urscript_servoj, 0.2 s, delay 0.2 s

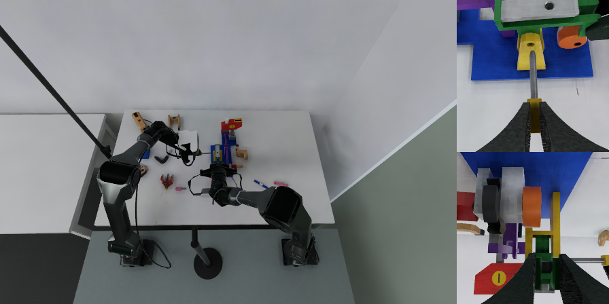R joints 61 110 -57 -85 41 -56, 331 -4 96, 82 6 -57, -7 100 1, 22. L joints -12 114 -81 -46 60 99, 384 88 94, 5 -59 -81, -100 -8 0, 11. Camera -120 -36 980, 50 -1 -87, 0 -100 1
servoj([1.0712, 1.9213, -1.0002, -1.4868, 0.7221, -0.9725]) # right
rq_move(195) # right
servoj([-0.2035, 1.9976, -1.4105, -0.7966, 1.0480, 1.7283]) # left
rq_move(224) # left

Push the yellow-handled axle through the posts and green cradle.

rq_move(255) # right
servoj([-0.2182, 2.0029, -1.4241, -0.7978, 1.0402, 1.7137]) # left
rq_move(255) # left
